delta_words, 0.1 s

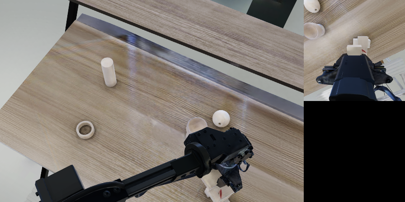R 128 671 206, 1 100 0, 52 -1 -85, 29. Camera 810, 0 88 48, 100 0 0

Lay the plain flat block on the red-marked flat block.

R right 14 down 7 near 14 cw 1 tipleft 1 close 10
